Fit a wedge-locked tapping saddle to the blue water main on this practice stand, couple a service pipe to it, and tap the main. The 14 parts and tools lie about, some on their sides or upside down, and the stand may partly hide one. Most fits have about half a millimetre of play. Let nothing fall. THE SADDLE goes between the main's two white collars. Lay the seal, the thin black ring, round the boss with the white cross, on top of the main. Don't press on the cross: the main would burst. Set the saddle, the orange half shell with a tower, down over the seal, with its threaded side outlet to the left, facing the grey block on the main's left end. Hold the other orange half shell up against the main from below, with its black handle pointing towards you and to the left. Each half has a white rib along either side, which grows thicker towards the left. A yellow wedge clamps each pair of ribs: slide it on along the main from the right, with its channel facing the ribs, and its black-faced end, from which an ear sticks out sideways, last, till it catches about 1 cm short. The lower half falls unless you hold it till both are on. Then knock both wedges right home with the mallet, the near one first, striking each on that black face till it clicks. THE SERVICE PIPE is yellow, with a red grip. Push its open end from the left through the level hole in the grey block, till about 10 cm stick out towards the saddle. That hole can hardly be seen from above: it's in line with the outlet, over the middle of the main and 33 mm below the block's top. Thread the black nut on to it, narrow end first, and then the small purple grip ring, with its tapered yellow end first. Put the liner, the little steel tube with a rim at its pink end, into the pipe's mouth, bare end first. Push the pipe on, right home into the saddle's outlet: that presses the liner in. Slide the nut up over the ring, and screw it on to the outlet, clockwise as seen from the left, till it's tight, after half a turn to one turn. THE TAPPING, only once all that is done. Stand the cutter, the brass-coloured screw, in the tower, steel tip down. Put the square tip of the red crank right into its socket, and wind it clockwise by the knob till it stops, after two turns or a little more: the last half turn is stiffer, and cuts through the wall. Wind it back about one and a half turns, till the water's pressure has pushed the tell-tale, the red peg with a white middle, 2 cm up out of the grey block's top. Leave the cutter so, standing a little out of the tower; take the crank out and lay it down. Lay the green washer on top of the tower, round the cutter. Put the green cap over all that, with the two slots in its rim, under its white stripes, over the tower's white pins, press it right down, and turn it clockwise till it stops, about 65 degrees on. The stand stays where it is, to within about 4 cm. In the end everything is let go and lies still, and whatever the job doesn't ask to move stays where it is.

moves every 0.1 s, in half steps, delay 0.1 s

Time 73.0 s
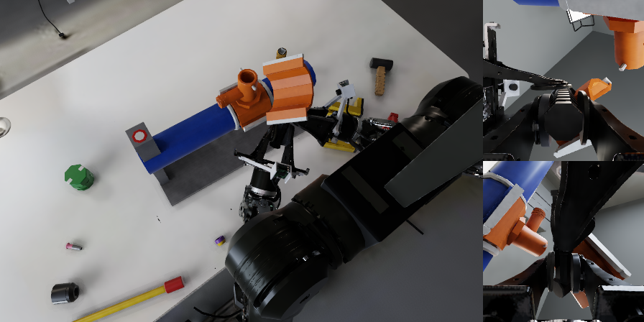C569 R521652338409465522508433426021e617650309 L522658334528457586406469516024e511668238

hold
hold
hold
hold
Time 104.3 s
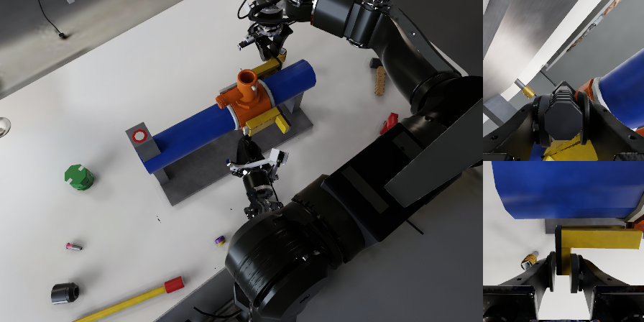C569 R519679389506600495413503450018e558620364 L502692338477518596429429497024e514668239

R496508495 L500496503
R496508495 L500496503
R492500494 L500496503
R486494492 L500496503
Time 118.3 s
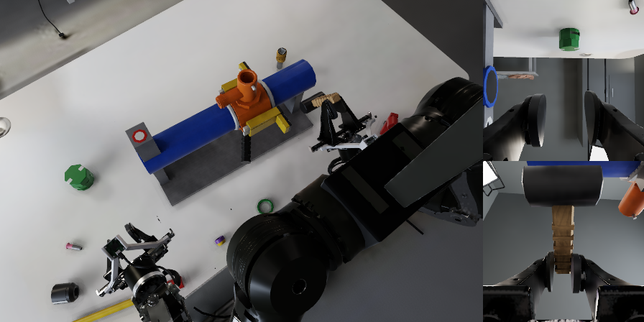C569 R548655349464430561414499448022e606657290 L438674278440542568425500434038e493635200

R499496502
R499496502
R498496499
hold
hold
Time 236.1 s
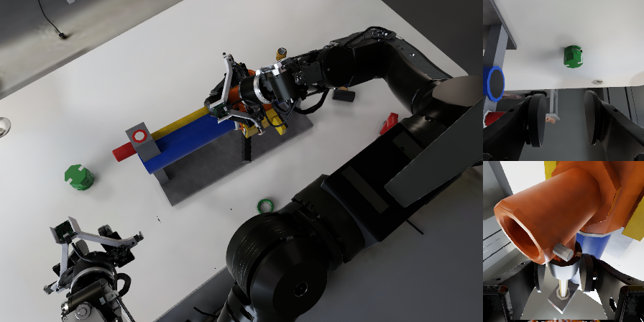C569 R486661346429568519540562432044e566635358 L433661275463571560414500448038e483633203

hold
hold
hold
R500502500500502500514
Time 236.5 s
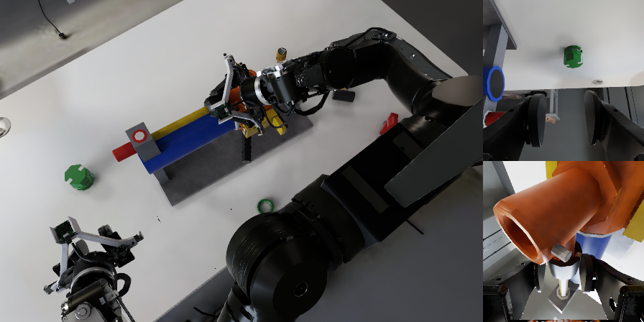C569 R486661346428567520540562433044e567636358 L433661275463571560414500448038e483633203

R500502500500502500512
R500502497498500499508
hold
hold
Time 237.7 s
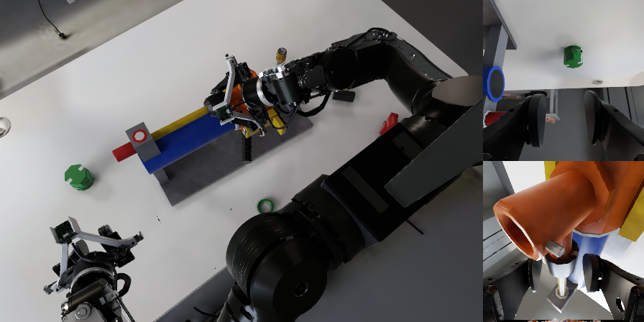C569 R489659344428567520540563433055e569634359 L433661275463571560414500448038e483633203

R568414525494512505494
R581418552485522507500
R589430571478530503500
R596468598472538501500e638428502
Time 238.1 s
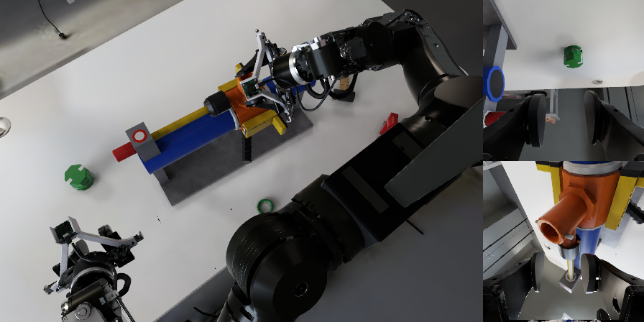C569 R502647348430569518533554423049e580627362 L433661275463571560414500448038e483633203

R593496616469542502500e641440480
R591534632471544499500
R576550626473538503500
R568570617472534501500
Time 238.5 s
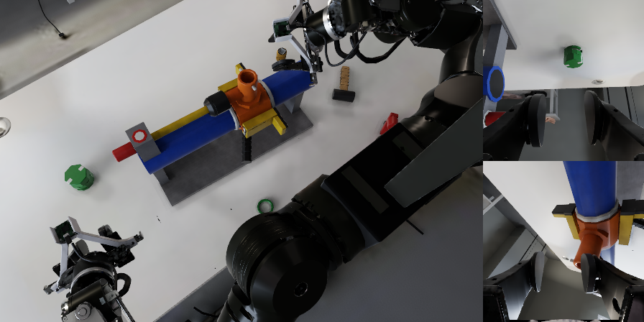C569 R519649371432571519510535407049e602618359 L433661275463571560414500448038e483633203

R559570618475532504500
R551574612476532505500
R546578609476532505500
R541586590478530506500
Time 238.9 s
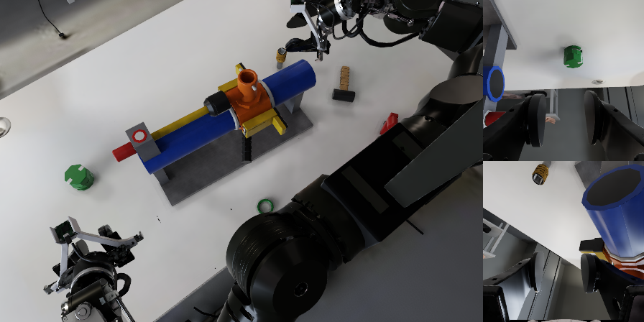C569 R528661391433572521491521403049e607620356 L433661275463571560414500448038e483633203

R531588573480528507500
R523592549482524504500
R517590535485522504500
R507584515486518505500
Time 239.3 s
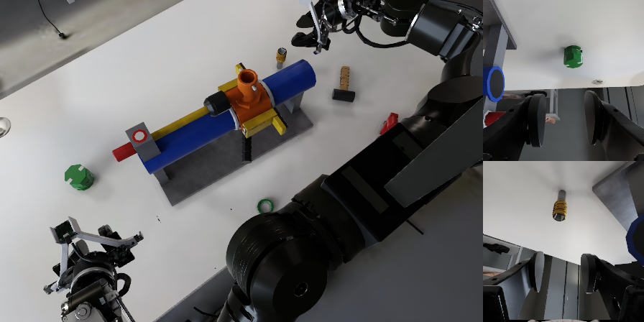C569 R535678406434571525470507405049e602626356 L433661275463571560414500448038e483633203

R504582508488518503500
R500566503493514502500
R499552502496512502500
R497530498496506502500
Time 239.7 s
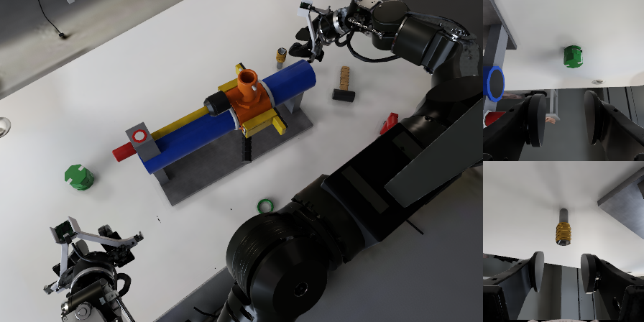C569 R536689408435571528461501408049e598631355 L433661275463571560414500448038e483633203

R500516497
hold
hold
hold
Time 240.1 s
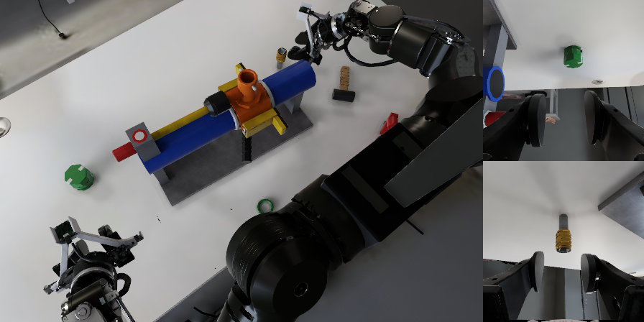C569 R536692408435571529459500409049e597633355 L433661275463571560414500448038e483633203

hold
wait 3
R501510498502500504500
R504520498503502510500
R501534498506502522500
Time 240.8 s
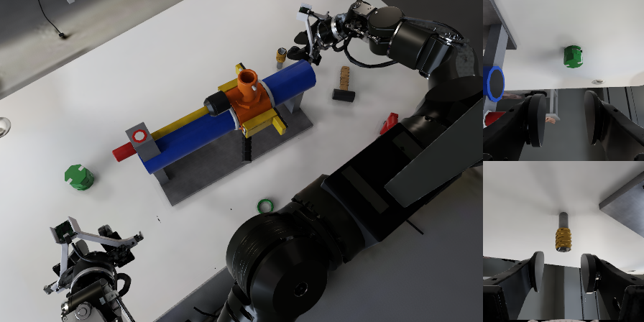C569 R535693408433568530459500409049e596634354 L433661275463571560414500448038e483633203

R494540501512502531500
R484538505512502531500
R471528506510500527500
R461516509507498518500
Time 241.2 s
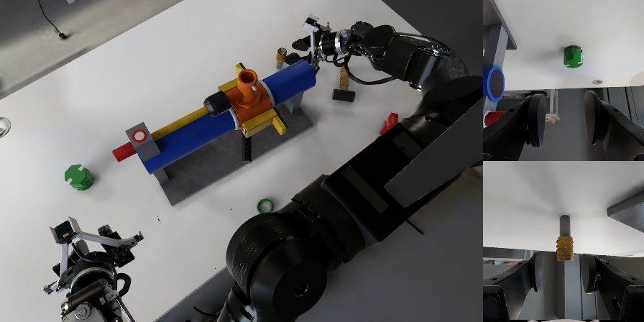C569 R533699410420549535459499409049e591639352 L433661275463571560414500448038e483633203

R457508508504496508500
R466494509504498505500
R478490506502498504500
R492494504502498501465
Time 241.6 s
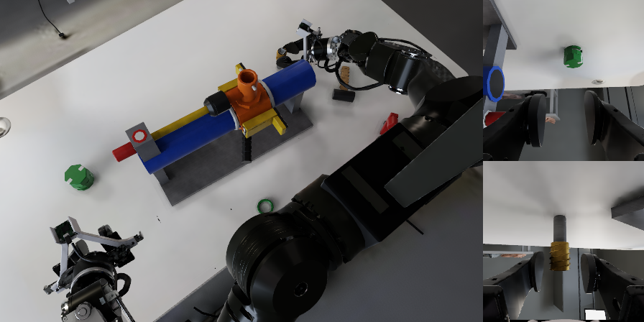C569 R527701410417545534461499408049e584642352 L433661275463571560414500448038e483633203

R499496504502500501465
R498494503502500501479
R496496502502500501487e501490508
R498496503502500501487e500490507
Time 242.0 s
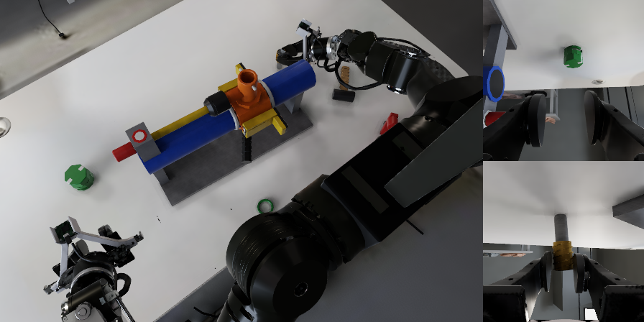C569 R527701410417544535461499408029e584642353 L433661275463571560414500448038e483633203

R500498503501498498487
R500496503
R500496503
hold
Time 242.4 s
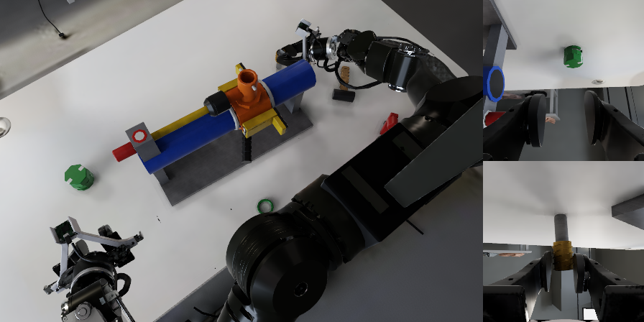C569 R527701410417545534462499408029e583641353 L433661275463571560414500448038e483633203

hold
hold
hold
hold
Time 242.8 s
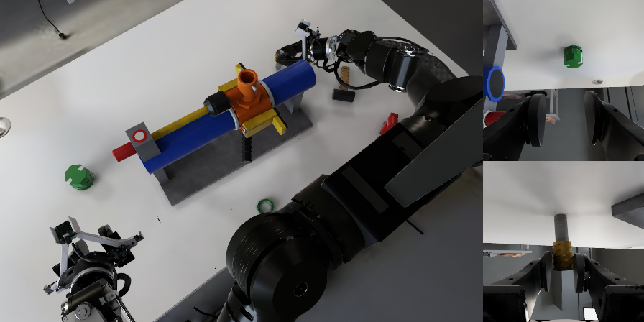C569 R527701410417545534462499408029e584640353 L433661275463571560414500448038e483633203

R505478506
R514458511503498502490
R532422521505500504490
R549402528
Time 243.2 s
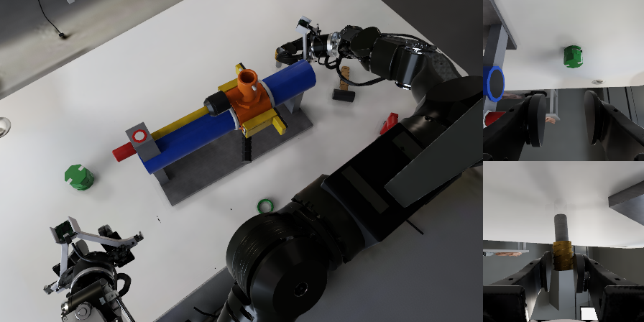C569 R528695410417545532464499407029e590637354 L433661275463571560414500448038e483633203

R533382502503492502490
R510376473503484502490
R482378444502480504490
R469384435502480504490
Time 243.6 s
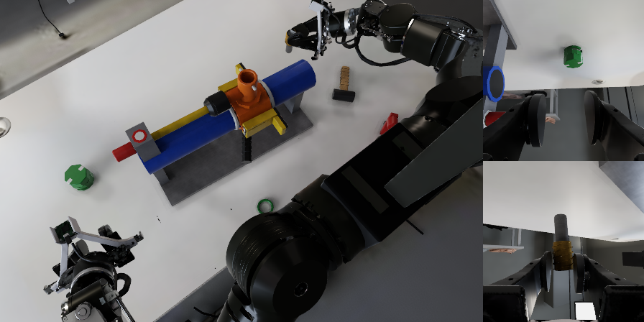C569 R530674405414545524472498404029e604627354 L433661275463571560414500448038e483633203

R459392428502482504490e537446500
R453394428505484504490e526452502
R451398424505484504490
R448400422505484504490
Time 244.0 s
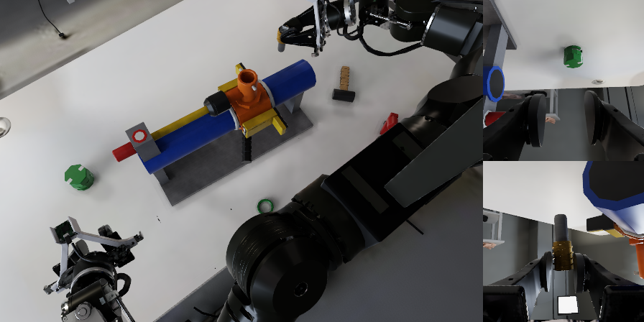C569 R521656389412545514484498401029e609619354 L433661275463571560414500448038e483633203

R448400422506486505490
R447396421508486506490
R445398417505484506490
R441400414505482506490
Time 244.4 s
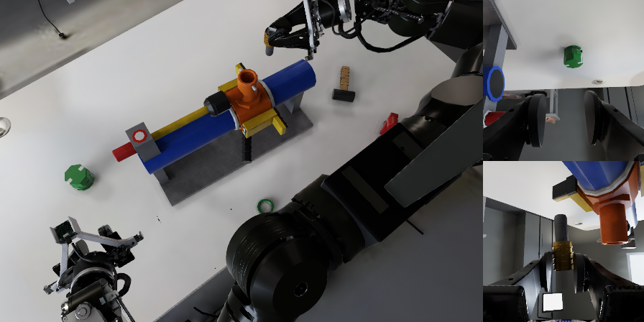C569 R512640373412546507492499400029e608615357 L433661275463571560414500448038e483633203

R443406413504482508490e448510526
R445410412504484508490e437514528
R458454429501490506490
R469494445500492503490
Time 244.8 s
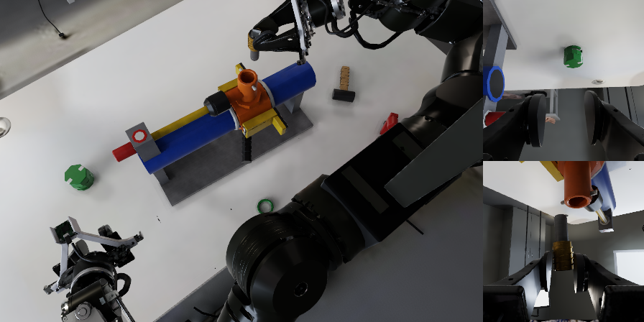C569 R504628359411545500499500400029e601616360 L433661275463571560414500448038e483633203

R486522475
R494532495
R498520503e499528492
R499510502e496522495
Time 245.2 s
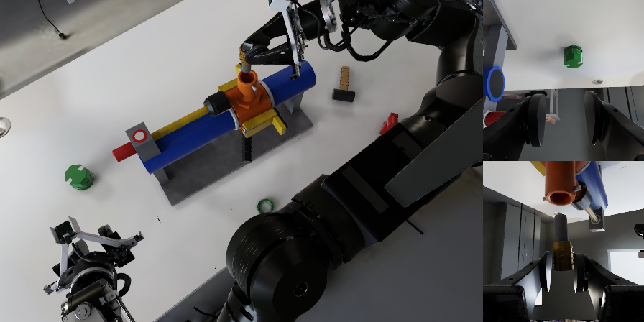C569 R501631354411545498502500400029e598618361 L433661275463571560414500448038e483633203

R496498502
R496496505
R496494505
R496494505
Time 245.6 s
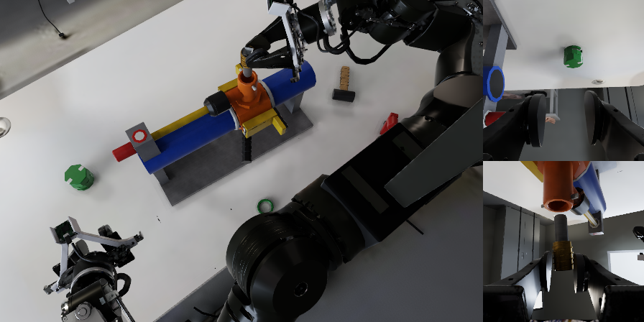C569 R502632354411545498502499400029e597621360 L433661275463571560414500448038e483633203

R498496503
hold
hold
hold
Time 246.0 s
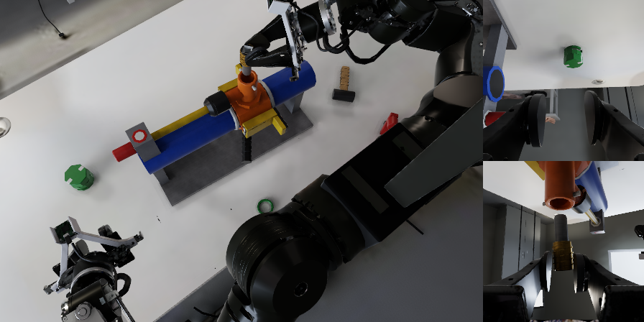C569 R501631354411545498502500400029e597621360 L433661275463571560414500448038e483633203

hold
R505516504496502499490
R510532507488504499490
R509548504490502497490
R506556499495500496490
R504554495e505532484
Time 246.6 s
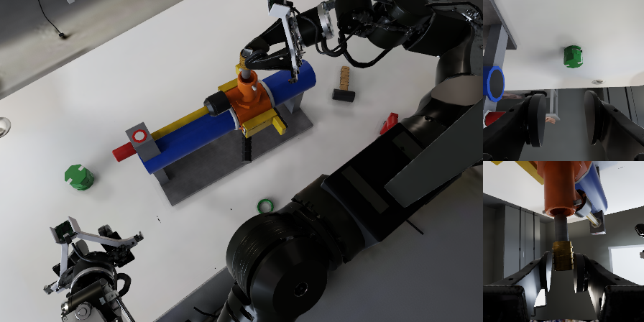C569 R501637355410543497502496400029e599624358 L433661275463571560414500448038e483633203

R504548495e503532482
R499532494496500499509
R496522495
R500510497502500501500
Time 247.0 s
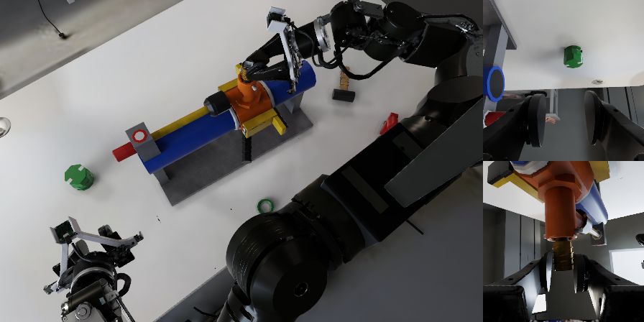C569 R502644355410544497501495400029e600628356 L433661275463571560414500448038e483633203

R504506495
R508506496
R507506500
R503504502
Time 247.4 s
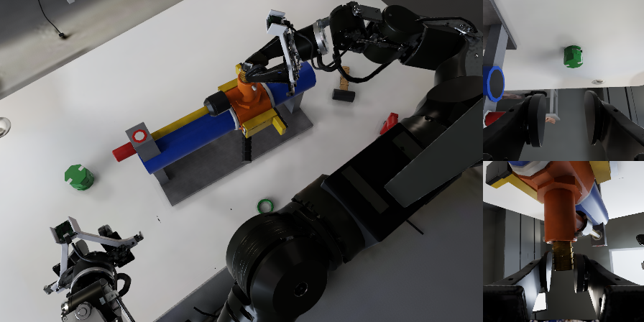C569 R502645354410543497502496400029e600629356 L433661275463571560414500448038e483633203

R499502504
R496502502
R496502499
R498502496
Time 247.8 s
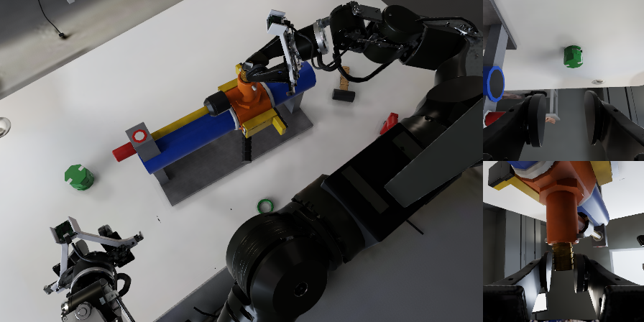C569 R502645355410544497501496400029e600629355 L433661275463571560414500448038e483633203

R499504492
R502510497e499512494
R506514499e502512491
R503516500
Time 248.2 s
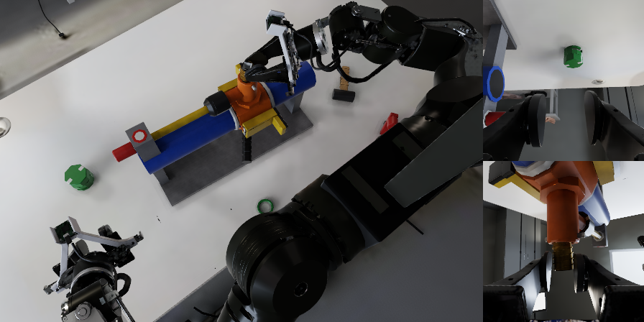C569 R502645355410543497502497400029e600630355 L433661275463571560414500448038e483633203

R501518498
R501516498
R502514497
R504514498
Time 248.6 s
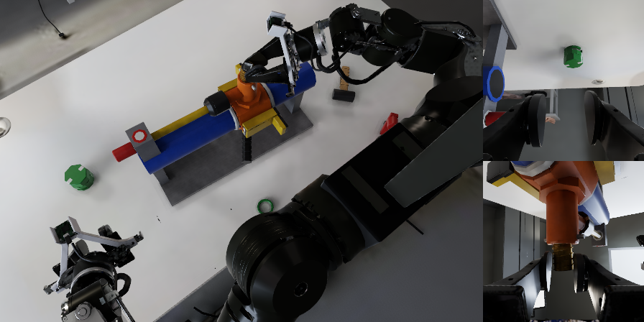C569 R501645355409541497502497400029e600631355 L433661275463571560414500448038e483633203

R504514498
R504514498
R504514498
R503512500
R503512500
R501502496
R498494493
R503494492
R505498494
R507498498
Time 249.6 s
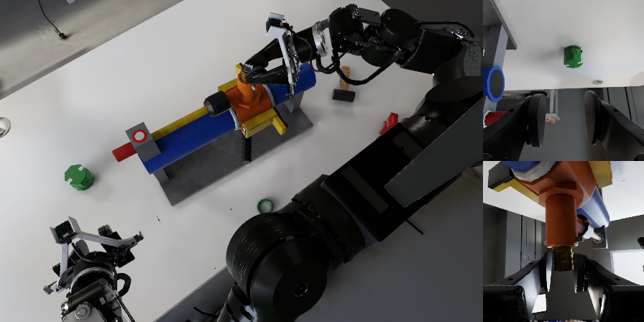C569 R502646355410544498500496400029e599631355 L433661275463571560414500448038e483633203

R507496498
R504494501
R502494504
R499494504
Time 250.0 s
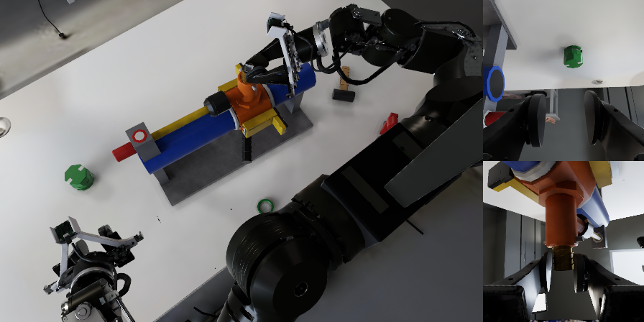C569 R502646355410544497501496400029e600631355 L433661275463571560414500448038e483633203

R497494500
R496494499
R496494499
R498494496
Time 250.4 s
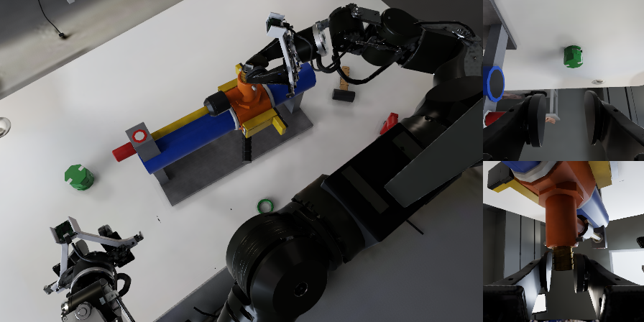C569 R502647355411545497501496400029e599631355 L433661275463571560414500448038e483633203

R498494493
R501498498e499508494
R504500501e503508492
R503496502
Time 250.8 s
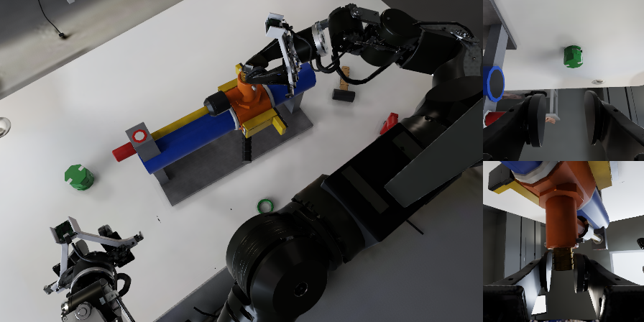C569 R502647355410544497501496400029e599631354 L433661275463571560414500448038e483633203

R502494501
R500498500
R498502499
hold
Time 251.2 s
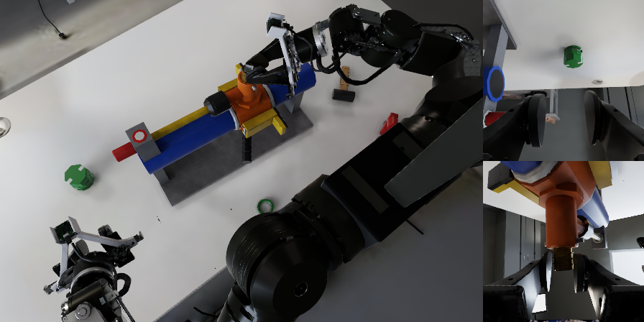C569 R502647355410544497501496400029e599632354 L433661275463571560414500448038e483633203

hold
R501496498
R500496500
R500496500
hold
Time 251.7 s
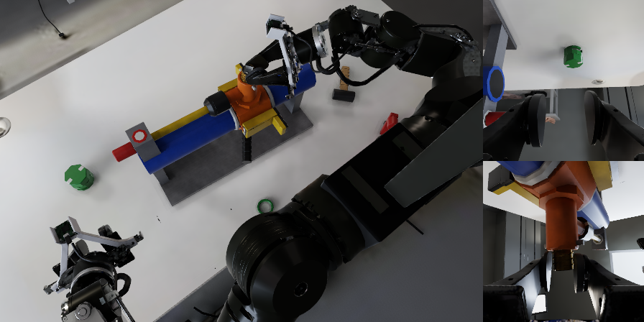C569 R502647355410544497501496400029e599632354 L433661275463571560414500448038e483633203

hold
R500498500499500502514
R500498500499500502514
R501502498498500499508
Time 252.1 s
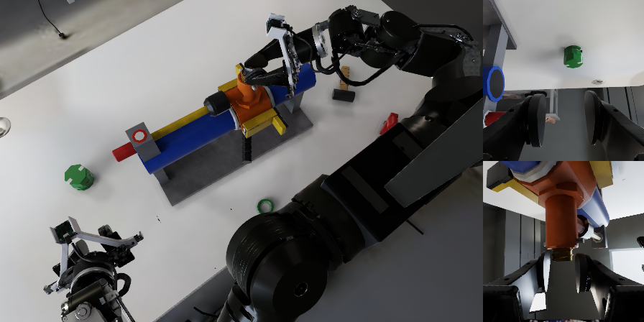C569 R501647355410543497501496400038e600632354 L433661275463571560414500448038e483633203

hold
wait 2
R524496505501502498500
R546488509501504496500
R588508515500502493500
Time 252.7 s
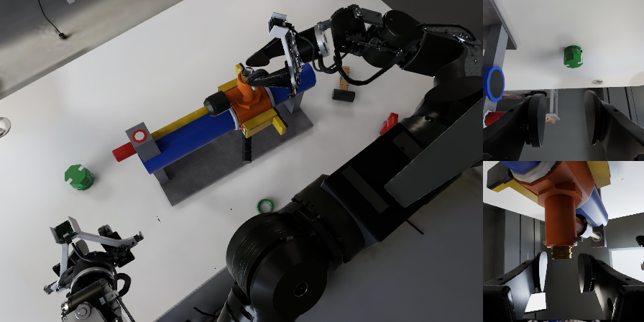C569 R504646355410543497501495400042e602630353 L433661275463571560414500448038e483633203

R617528519500498493500
R630562519500492493500
R625578515501486498500
R624588510503484500500
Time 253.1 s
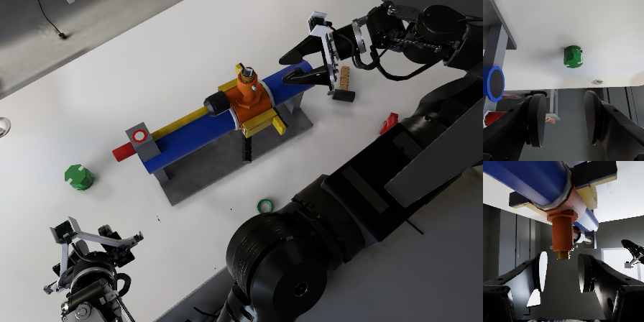C569 R525651357409540490511499401042e620619345 L433661275463571560414500448038e483633203

R625586503503482500500
R626584498505478496500
R626582501508478496500
R623578501508478496500
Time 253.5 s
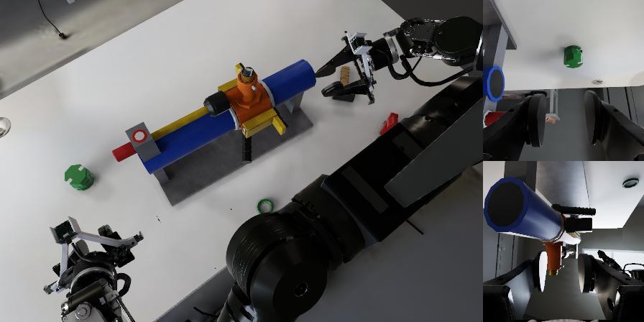C569 R548664358410537477527507404042e626612340 L433661275463571560414500448038e483633203

R623578499509476494500
R619574501513472489500
R614566504516470489500
R610558502519460487500
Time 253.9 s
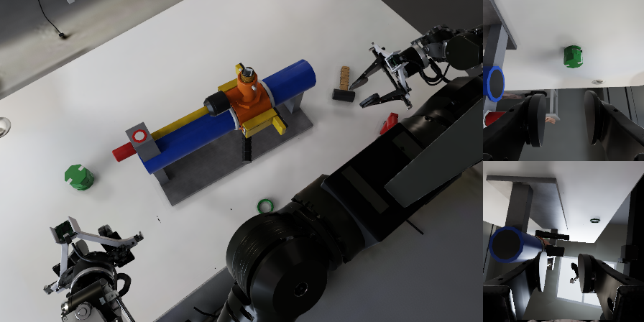C569 R572678357419545463548514413042e626613340 L433661275463571560414500448038e483633203

R608550502522454484500
R592544503521452478500
R579544501522452474500
R552544501519454474500
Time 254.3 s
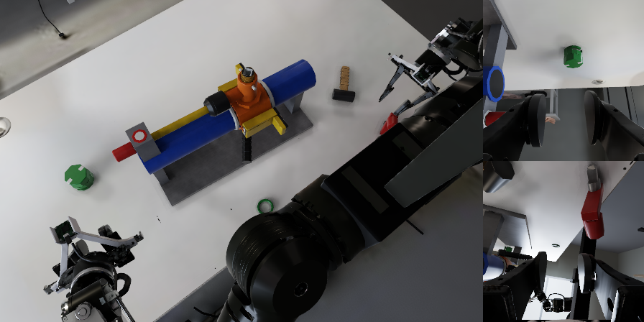C569 R591687357440561448573515434042e624616342 L433661275463571560414500448038e483633203

R536548502517458473500e483502520
R517548507516464475500e480506520
R508544509515468476500
R499536512513478482500
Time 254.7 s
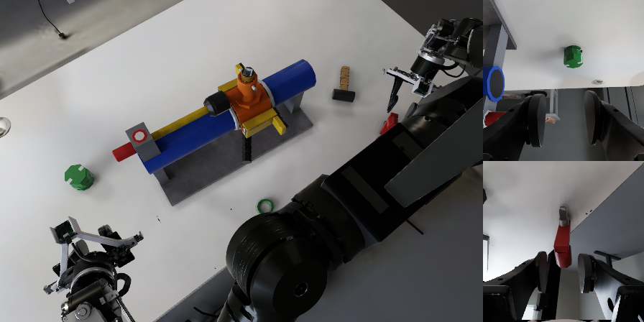C569 R600698358472578444591504460042e621618345 L433661275463571560414500448038e483633203

R505530506509482484500
R503516502504490491500
R498506499
hold
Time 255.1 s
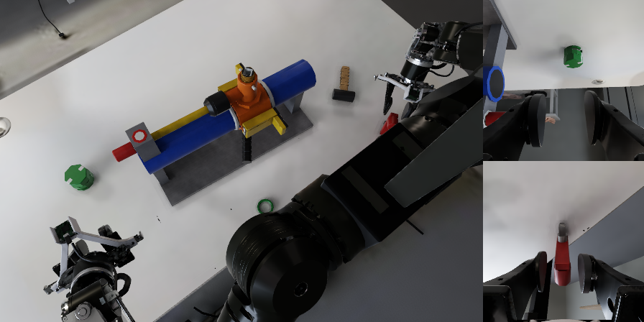C569 R601702359481582446594500466042e619619346 L433661275463571560414500448038e483633203

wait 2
R499514492
R497526483
R493536475
R491540468
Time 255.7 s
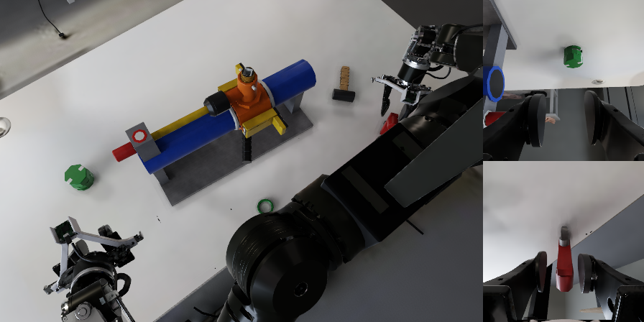C569 R600705358482583447594500467042e619621346 L433661275463571560414500448038e483633203

R491536471
R495528476
R499516487
R502508491
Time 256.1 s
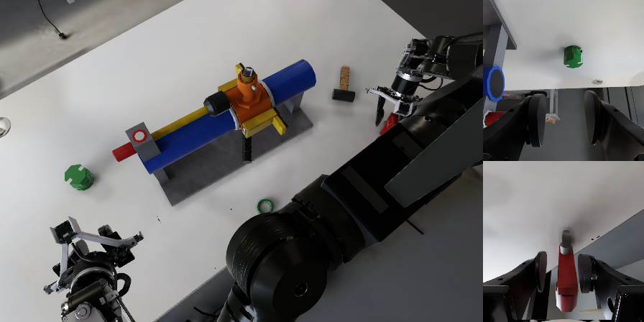C569 R598710355482582446594500467042e618624345 L433661275463571560414500448038e483633203

R504502495500502500466
R502502497500502500466
R502500497500500500480
R502500497500500500489
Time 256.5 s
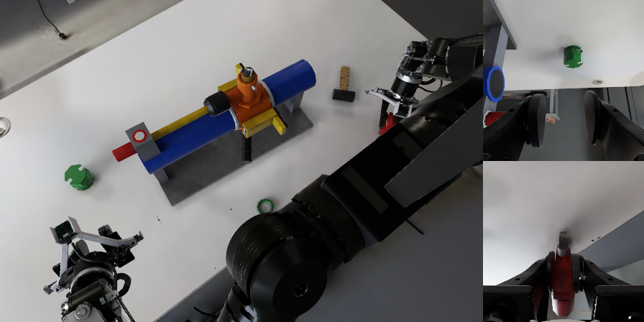C569 R598711354481583447594500467020e618625345 L433661275463571560414500448038e483633203

R502500497500500500489
R501500498500500500489
hold
hold
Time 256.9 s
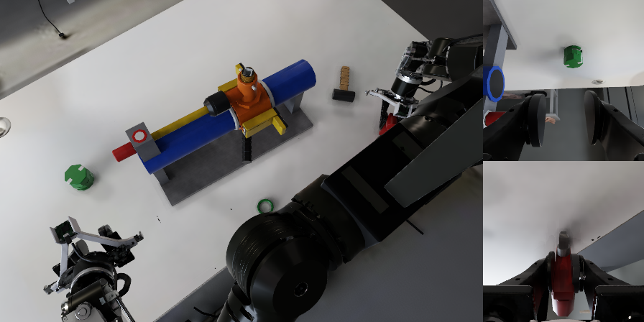C569 R598711354481582446594500467020e618625344 L433661275463571560414500448038e483633203

Re505522479
Re510544460
R496504492e504556451
R499506487
R505504479491504498490
